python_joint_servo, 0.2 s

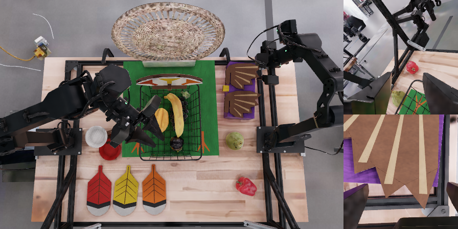R joints -85 99 70 -59 -14 -84, 308 -391 96, 1 23 -97, 100 -1 1, 79. L joints 20 91 99 -42 55 65, 1 34 396, -61 -72 -33, -49 67 -56, 30. Camera -2 -3 920, 13 -1 -99, 0 -100 1
right.servo_j([-1.478, 1.728, 1.227, -1.034, -0.237, -1.466])
right.gripper.move(0.079)
left.servo_j([0.351, 1.583, 1.726, -0.734, 0.956, 1.138])
left.gripper.move(0.030)

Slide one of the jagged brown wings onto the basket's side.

right.servo_j([-1.476, 1.732, 1.216, -1.018, -0.237, -1.464])
right.gripper.move(0.080)
left.gripper.move(0.031)
